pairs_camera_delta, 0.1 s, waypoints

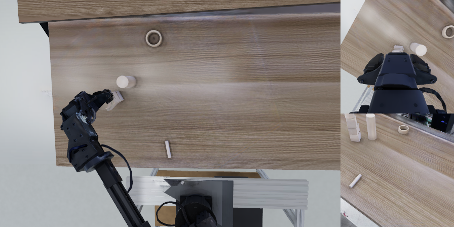R -164 -23 639, -3 -27 96, 80 -58 -14, 56. Camera 771, -9 11 -99

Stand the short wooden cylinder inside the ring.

position x=+0 y=+3 z=+3 rotation rx=-1.4 ry=+0.4 rz=+0.0
